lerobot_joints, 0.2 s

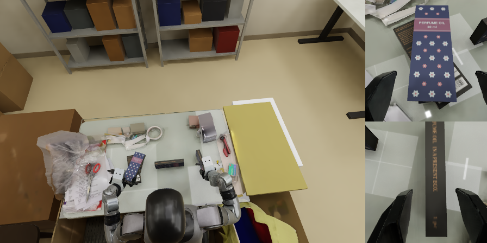R joints -14 -35 -9 -25 74 84 -34, 264 -184 69, 56 12 -82, 21 -98 -1, 45. L joints 0 34 25 -37 -10 67 -45, 259 222 108, 71 -31 -63, -39 -92 1, 81. Camera -89 -46 1124, 54 -4 -84, -9 -100 -2
{"right_j1.pos": -13.6, "right_j2.pos": -34.7, "right_j3.pos": -8.6, "right_j4.pos": -25.5, "right_j5.pos": 74.0, "right_j6.pos": 84.1, "right_j7.pos": -33.9, "right_grip.pos": 55, "left_j1.pos": 0.3, "left_j2.pos": 33.9, "left_j3.pos": 24.9, "left_j4.pos": -36.8, "left_j5.pos": -10.3, "left_j6.pos": 66.7, "left_j7.pos": -44.8, "left_grip.pos": 100}

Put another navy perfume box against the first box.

{"right_j1.pos": -14.3, "right_j2.pos": -37.6, "right_j3.pos": 0.0, "right_j4.pos": -20.4, "right_j5.pos": 68.0, "right_j6.pos": 74.1, "right_j7.pos": -29.3, "right_grip.pos": 50, "left_j1.pos": 0.3, "left_j2.pos": 33.9, "left_j3.pos": 24.9, "left_j4.pos": -36.8, "left_j5.pos": -10.3, "left_j6.pos": 66.7, "left_j7.pos": -44.8, "left_grip.pos": 100}
